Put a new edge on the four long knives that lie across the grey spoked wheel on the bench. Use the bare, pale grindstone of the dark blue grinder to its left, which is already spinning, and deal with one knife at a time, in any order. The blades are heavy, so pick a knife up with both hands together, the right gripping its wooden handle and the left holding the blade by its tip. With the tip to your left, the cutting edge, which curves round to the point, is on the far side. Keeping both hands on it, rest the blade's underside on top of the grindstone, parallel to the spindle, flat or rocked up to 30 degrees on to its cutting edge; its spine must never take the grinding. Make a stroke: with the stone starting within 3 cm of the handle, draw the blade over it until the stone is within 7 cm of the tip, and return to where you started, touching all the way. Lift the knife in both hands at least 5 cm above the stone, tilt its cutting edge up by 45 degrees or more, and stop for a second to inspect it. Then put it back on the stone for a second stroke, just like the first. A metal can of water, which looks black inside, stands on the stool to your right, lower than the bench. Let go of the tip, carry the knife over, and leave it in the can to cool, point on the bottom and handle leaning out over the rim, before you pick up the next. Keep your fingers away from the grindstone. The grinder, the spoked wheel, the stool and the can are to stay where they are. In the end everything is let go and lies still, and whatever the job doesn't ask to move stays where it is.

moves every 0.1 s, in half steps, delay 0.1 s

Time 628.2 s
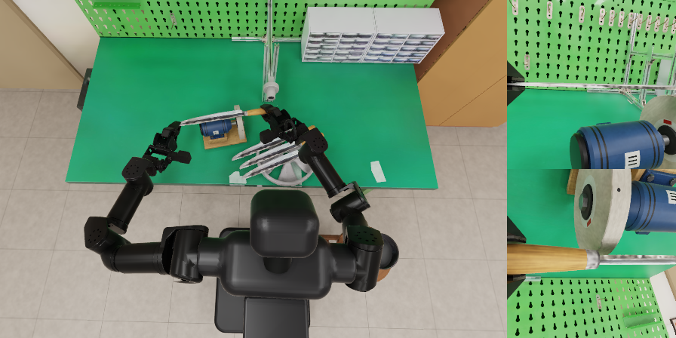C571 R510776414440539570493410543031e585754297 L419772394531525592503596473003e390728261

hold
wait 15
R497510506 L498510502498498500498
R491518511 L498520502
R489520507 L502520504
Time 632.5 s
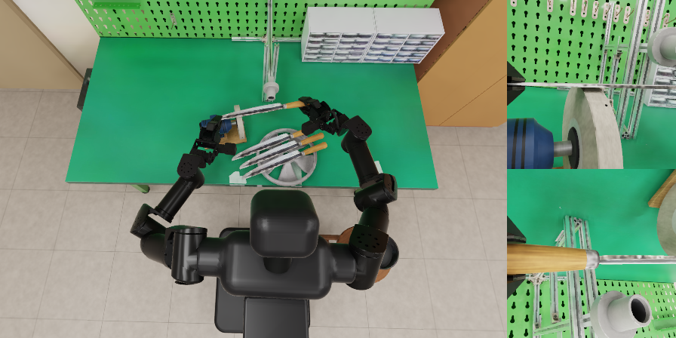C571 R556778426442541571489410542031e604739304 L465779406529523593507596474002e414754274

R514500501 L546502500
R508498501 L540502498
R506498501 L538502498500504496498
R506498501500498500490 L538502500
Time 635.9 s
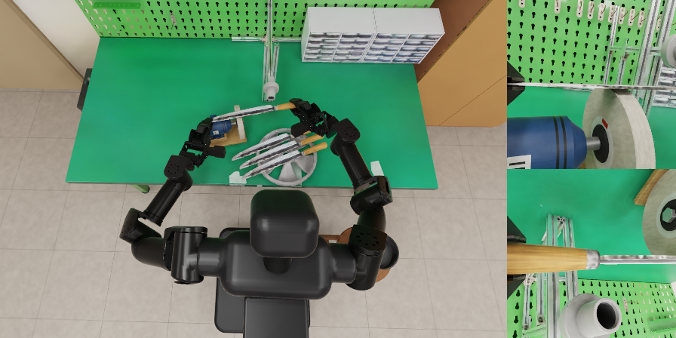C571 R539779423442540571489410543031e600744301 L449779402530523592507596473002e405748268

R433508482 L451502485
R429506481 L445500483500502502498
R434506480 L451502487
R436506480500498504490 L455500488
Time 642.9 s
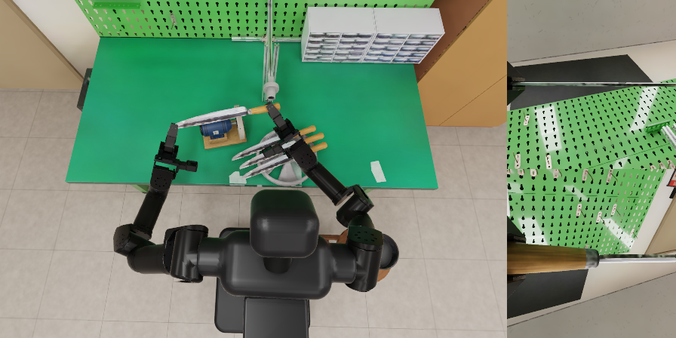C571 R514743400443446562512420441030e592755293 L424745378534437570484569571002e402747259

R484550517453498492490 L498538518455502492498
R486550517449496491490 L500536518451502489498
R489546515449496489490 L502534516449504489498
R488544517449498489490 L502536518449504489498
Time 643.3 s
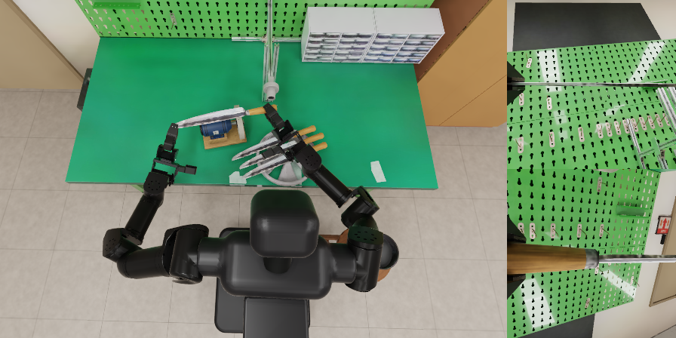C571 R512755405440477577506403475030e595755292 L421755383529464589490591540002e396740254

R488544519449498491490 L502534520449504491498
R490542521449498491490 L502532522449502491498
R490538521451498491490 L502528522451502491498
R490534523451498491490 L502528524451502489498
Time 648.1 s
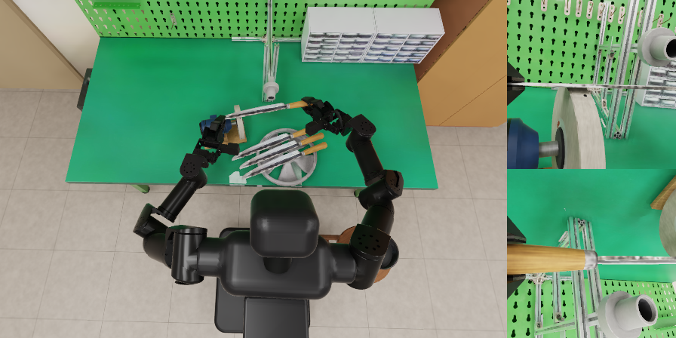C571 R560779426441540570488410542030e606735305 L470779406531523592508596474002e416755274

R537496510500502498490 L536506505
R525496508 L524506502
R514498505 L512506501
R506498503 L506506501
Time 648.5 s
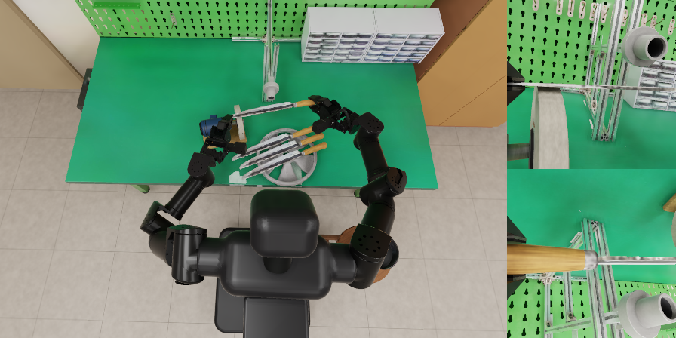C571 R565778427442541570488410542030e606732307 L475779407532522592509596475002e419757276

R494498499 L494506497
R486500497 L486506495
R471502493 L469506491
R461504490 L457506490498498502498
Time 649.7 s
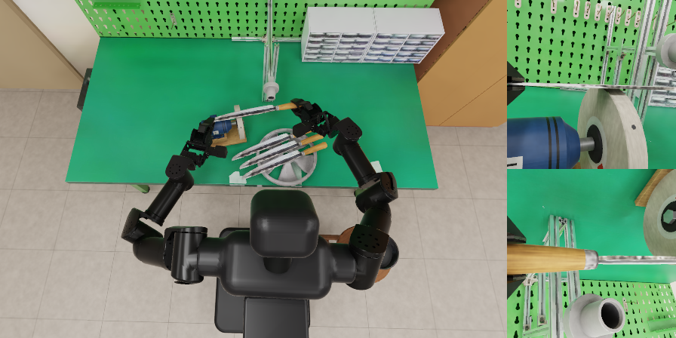C571 R543779423442540571489410543030e604740303 L453778402532523592507596474002e406749269

R445506485 L445504489
R443506485 L443504489
R437506484498500502490 L437504484500498502498
R443506485 L441504488
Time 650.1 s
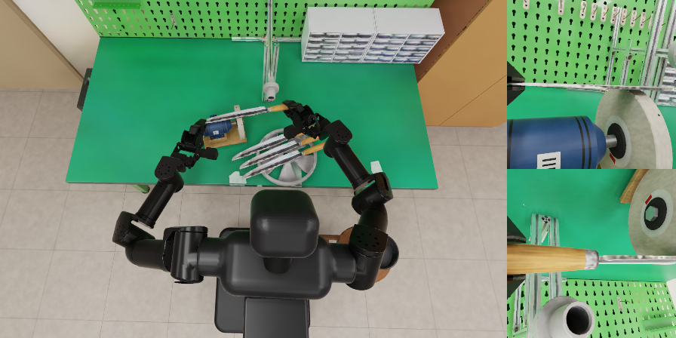C571 R531780421442540571490410543030e601743302 L442778399531523592506596474002e401744266

R443506483 L443504489498498504498
R437508484500498502490 L435502484
R443506483 L441504488
R451506485 L453504492
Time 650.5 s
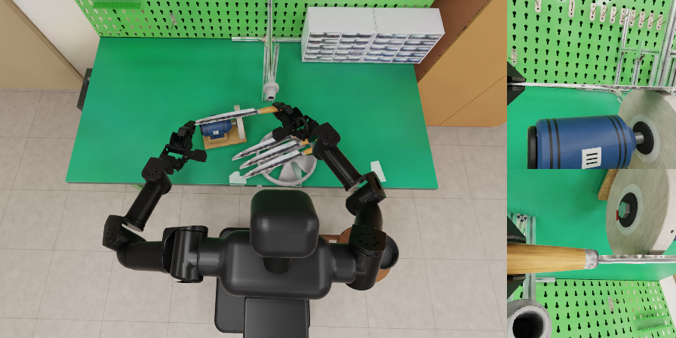C571 R521780418440539570491410542030e596745302 L431777397531524592505596473002e396739263

R455508488498500502490 L457502490498500502498
R451508485 L453502490
R469508487 L471502493
R475508490 L476504494500498504498
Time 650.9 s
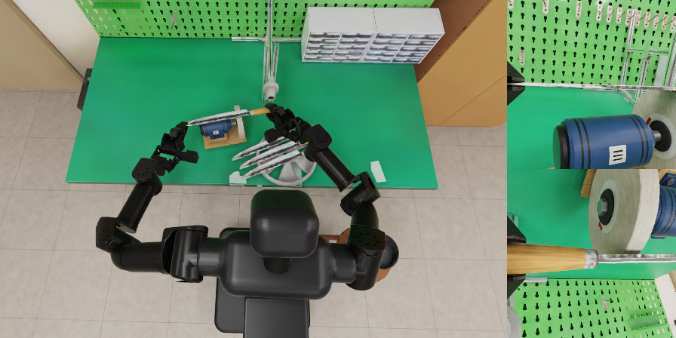C571 R514780417440538571492410542030e593746302 L424777396531524592505596473002e394735262

R477508490 L476502494
R475508490 L476502494
R479508490 L480504496
R481508490 L482504496
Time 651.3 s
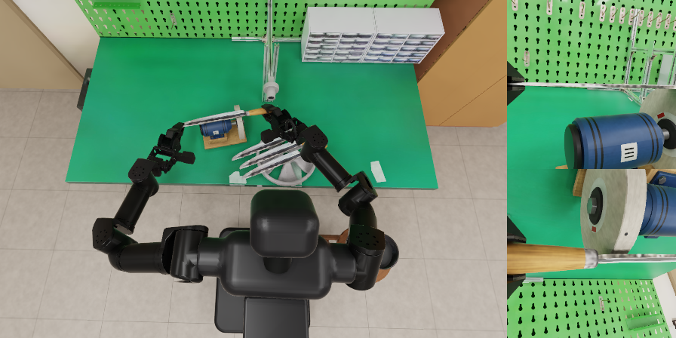C571 R510780416440538571493410542030e591747303 L421777395530525592504596473002e393734261

R483508490 L482502496
R483508490 L482502496
R485508493 L484502497
R491508493 L490502497
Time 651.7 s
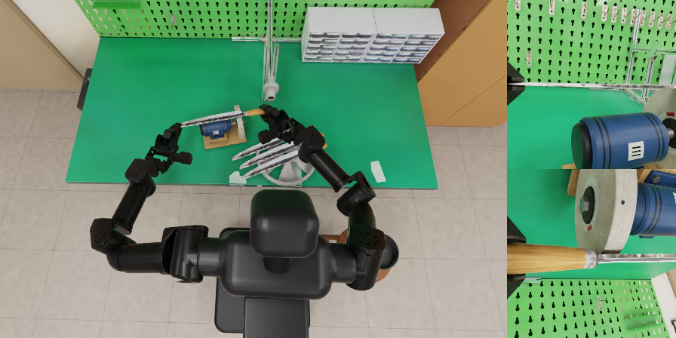C571 R508780416440538571493410542030e590747303 L418777394530525592504596473002e392733261

R494508495 L494502499
R498508496
R498508496
R500508496
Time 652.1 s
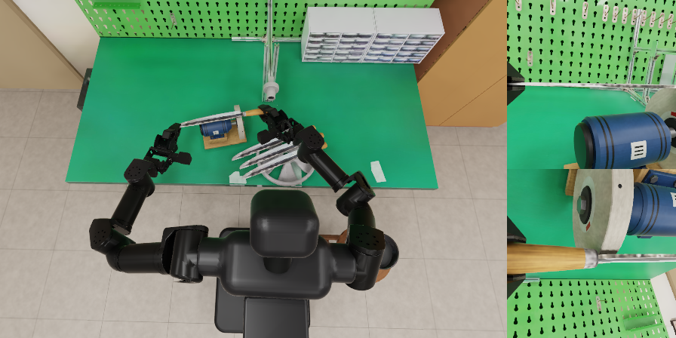C571 R507779416440538571493410542030e590747303 L418777394530525592504596473002e392732261

R500508496 L500502500
R500508496
R500508496
R500508496
R500508496
R500508496
R500508496
R500508496
R500508496
R502494496500500502490 L500486500502500500498
R506478497504500502490 L500472500504500500498
R512444483518500504490 L506438482520502504498
R517414471532502505490 L511412469534502505498
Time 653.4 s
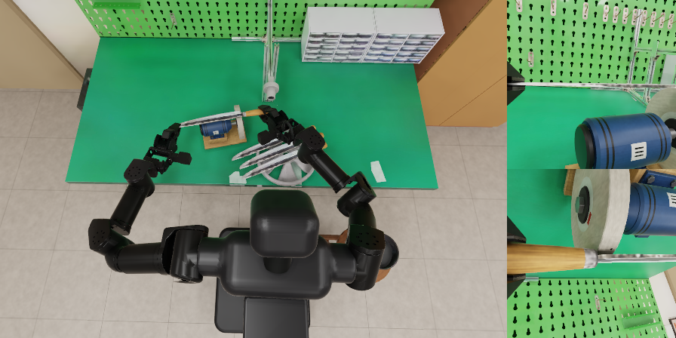C571 R508774414439534572494408538030e594748300 L418772393529520594503598478002e391732259

R561418453532506499490 L552438463532506499498
R602432443527508492490 L592470466527510492498
R628442442521510488490 L619492473521512486498
R632446446519512486490 L624500482518512484498
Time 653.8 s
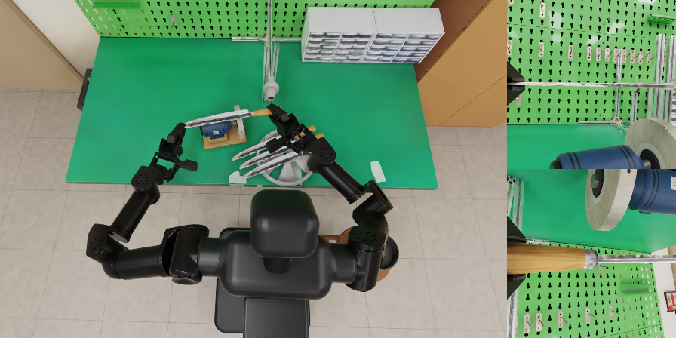C571 R523760403444521580491402520030e609748289 L432764387534501594504600498002e393734255

R635446448518512484490 L630504486518512482498
R635446448516512481490 L634506488516512479498
R636448444516512481490 L638510487514512479528
R632450440514512481490 L636512485512512479528
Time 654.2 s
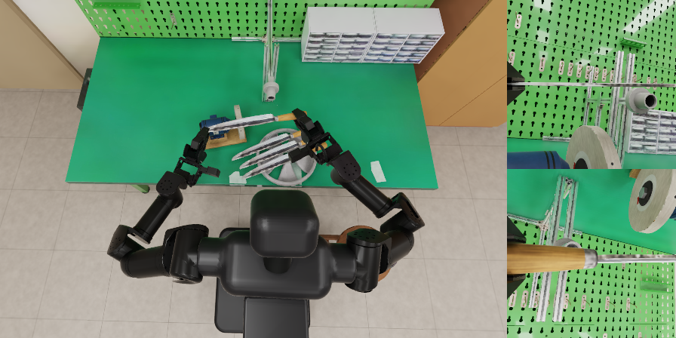C571 R548750392452518586481402510030e629739274 L459766383541486590517598508007e403748255

R631458430512512481490 L617522471510510479522
R630458424510514481490 L596528459510510481507
R622466415508514481490 L572544440506510482500
R615470408506512480490 L555552429503510484500
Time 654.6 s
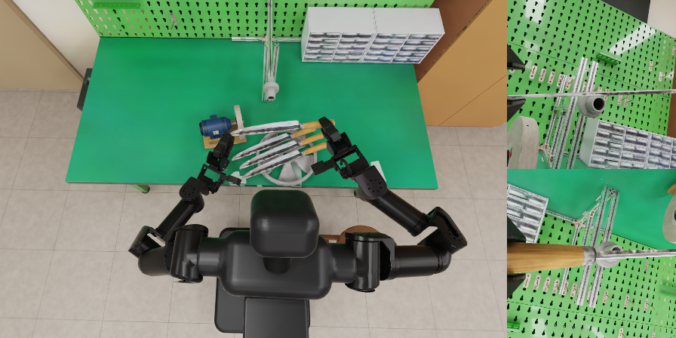C571 R573742377462517591472404506030e643713259 L480771375545473585531594513029e413757254

R610480400504510480490 L535552429494502495500
R604482395502508478490 L524546432486492503500
R600486393500510478490e451302467 L517540425479486506500
R602478395502512482490 L518546413473482508500
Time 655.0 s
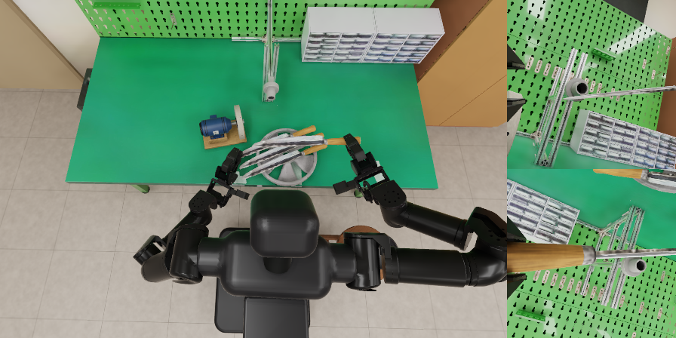C571 R593739356470518594463407506030e643673251 L485781361542481589530595507029e416759245

R599482391501512484490 L510548415471480509500
R599482389501512486490 L507548420469480509500
R595486386499512488490 L501546430469478509500
R593488386499512488490 L500546432469478509500
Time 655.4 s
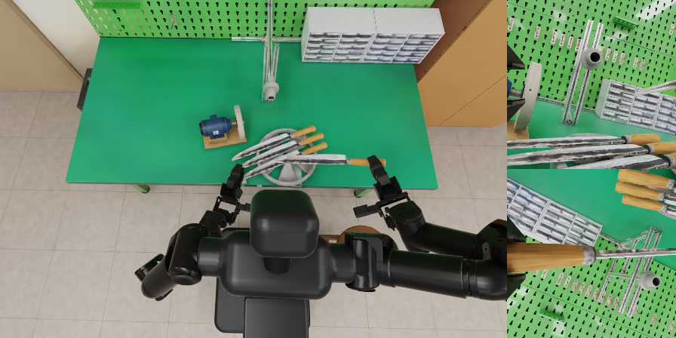C571 R612737334478520596456410509030e632650244 L487791346529503596522597490029e421758230

R593492384499512488490 L500552434469480509500
R593494382497512488490 L500560436471480509500
R594498380497514488490 L502560452477484508500
R594498380497514488490e478484478 L505558464484488504500
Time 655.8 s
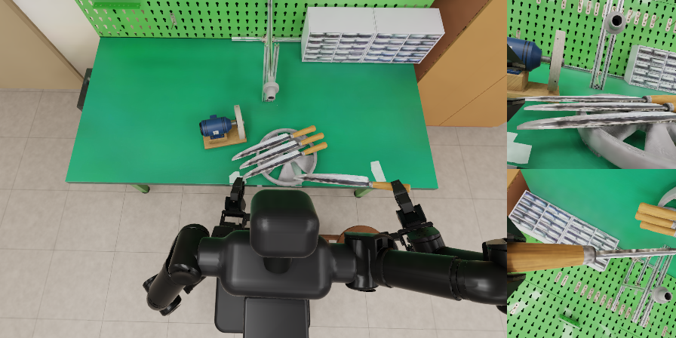C571 R629736310487521597452413513030e624642239 L487802335515524596518595474029e428758222

R593498382495512487490e487494469 L500542482492494503500
R595496384497512486490 L499528488494496501500
R597496387497512486490 L496512496e513500491
R595500388495512486490 L498506498
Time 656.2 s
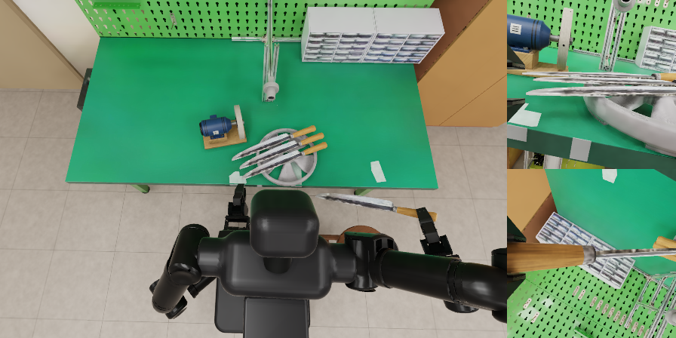C571 R647736286497525597447418520030e622642234 L488808332512529595518594470029e432759219

R596502393494512483490e500520440 L494504499
R598506397494512483490e499526428 L494502501
R605502405498512482490 L496500502
R605508411496510480490 L496500502
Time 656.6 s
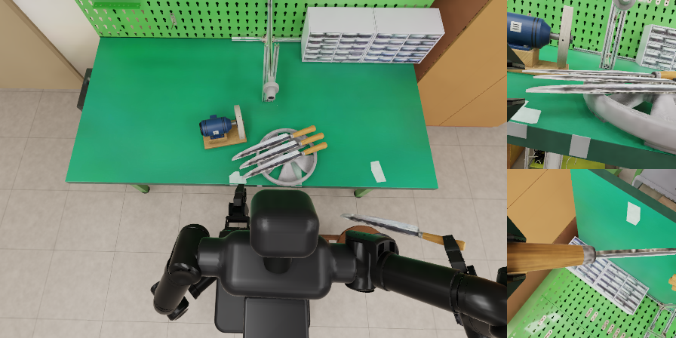C571 R666738265508530595440425529030e624646225 L488808332511529595518594469029e433759219

R606518424492512477490e515544451
R607522434490512475490e511546447
R605522448492510473490
R605530454488510473490
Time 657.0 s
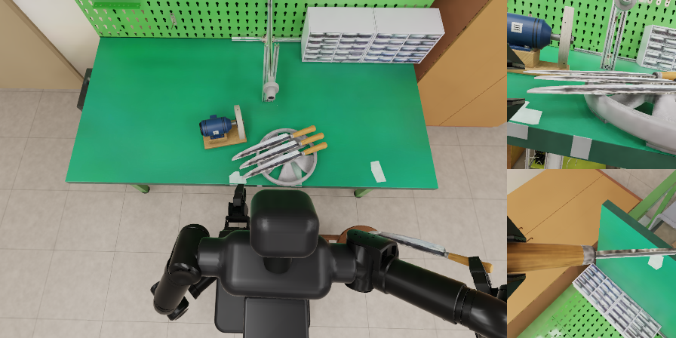C571 R687743250521535591432438540030e628655218 L487808332511529595517594470029e433759219

R590530466490508477490
R573524475492506481490e516546479
R549514487495504487490e506532478
R533504491499502492490
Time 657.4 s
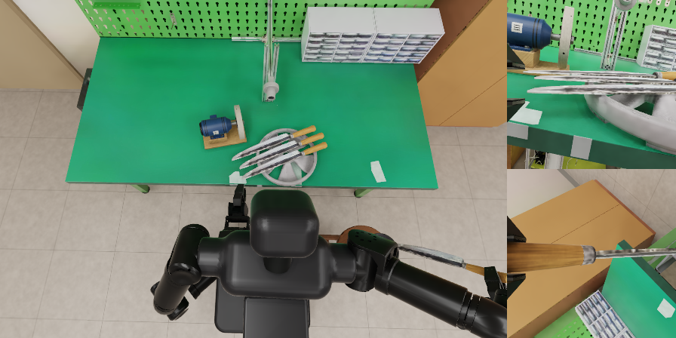C571 R702750244530539587428449548030e632663215 L487808332511529595517594470029e433759219

R516498500
R508496501
R504492502
R504492502
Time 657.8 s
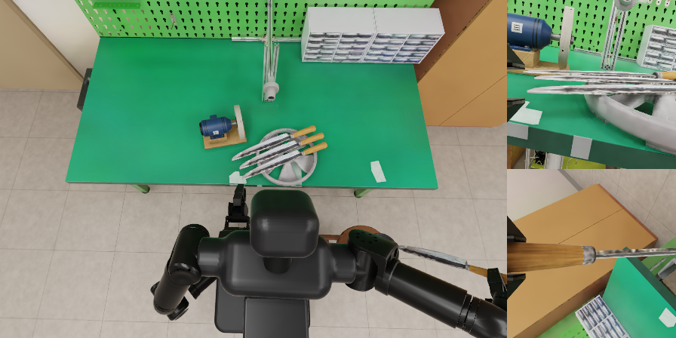C571 R703751244530539587428450548030e632665214 L487808332511529595517594470029e433759219

R504492502
R504492502
R504492502
R504494500
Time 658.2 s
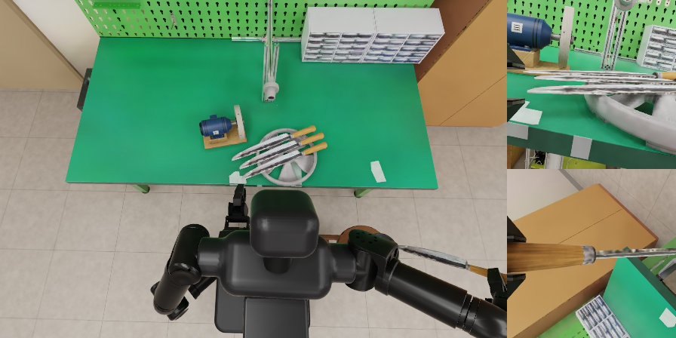C571 R703750244531539587427450548030e632665214 L487808332511529595517594470029e433759219

R502496500
hold
hold
hold
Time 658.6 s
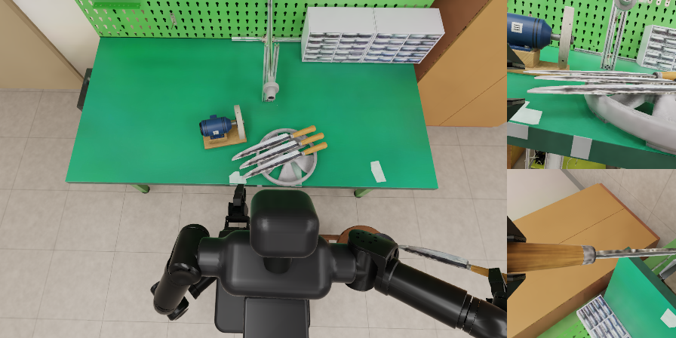C571 R703750244531539587427451548030e632665214 L487808332511529595517594470029e433759219

hold
hold
hold
hold
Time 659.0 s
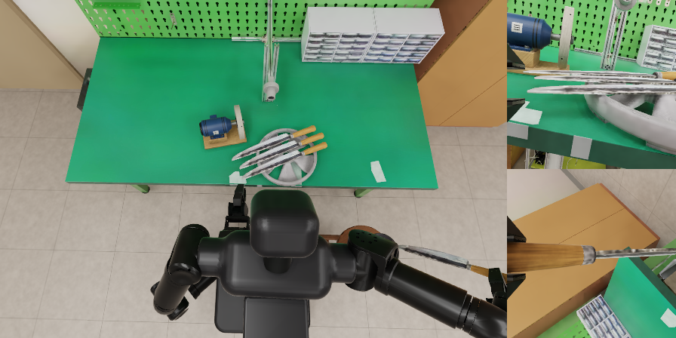C571 R703750244531538587427451547030e632665214 L487808332511529595517594470029e433759219

hold
hold
hold
hold
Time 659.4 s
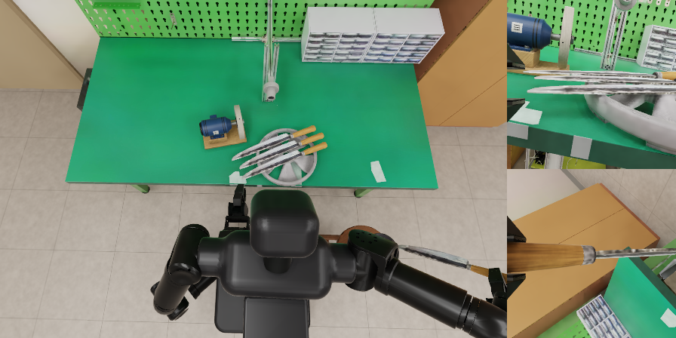C571 R703750244531538587427451547030e632665214 L487808332511529595517594470029e433759219

hold
hold
hold
hold
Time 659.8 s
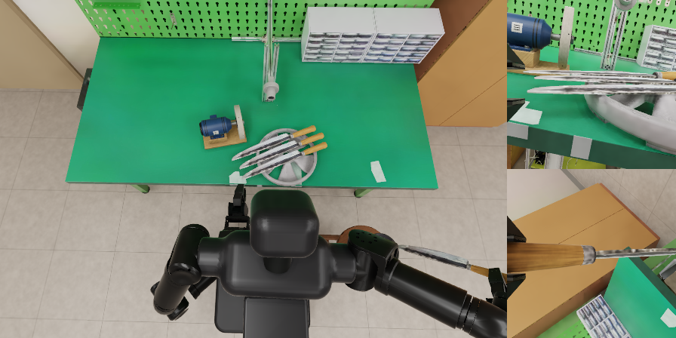C571 R703750244531538587427451547030e632665214 L487808332511529595517594470029e433759219

hold
hold
hold
hold
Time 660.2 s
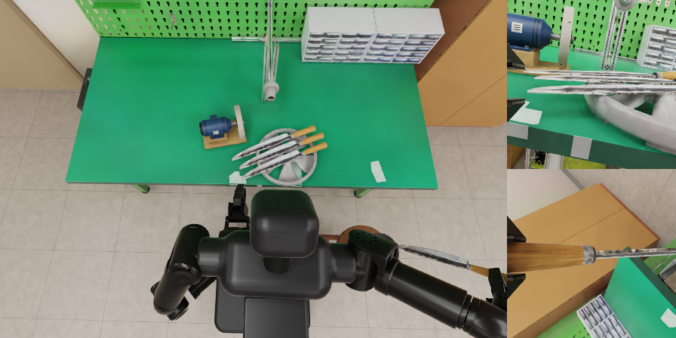C571 R703750244531538587427451547030e632665214 L487808332511529595517594470029e433759219

hold
hold
hold
hold
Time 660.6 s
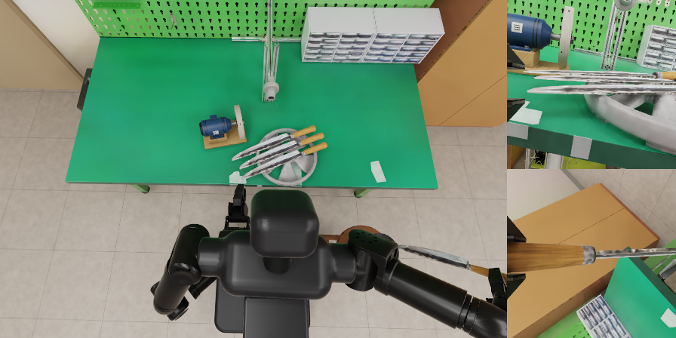C571 R703750244531538587427451547030e632665214 L487808332511529595517594470029e433759219

hold
hold
hold
hold
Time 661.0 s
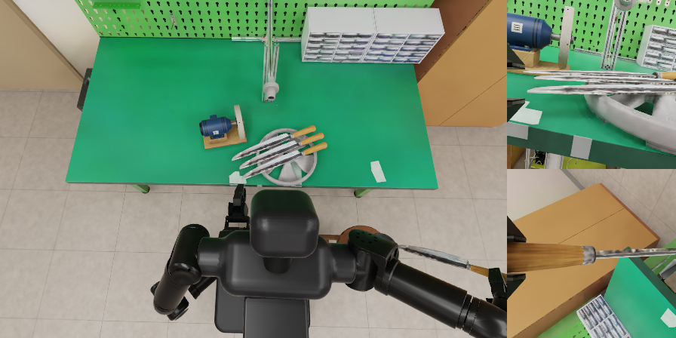C571 R703750244531538587427451547030e632665214 L487808332511529595517594470029e433759219

hold
hold
hold
hold
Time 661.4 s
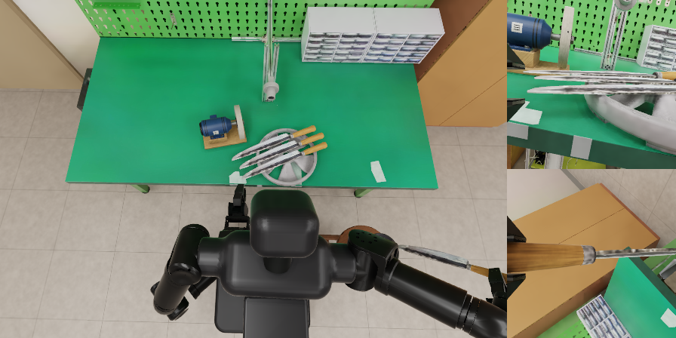C571 R703750244531538587427451547030e632665214 L487808332511529595517594470029e433759219

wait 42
R498510502
R496520502
R487548505502500504490
R483568508501498506490
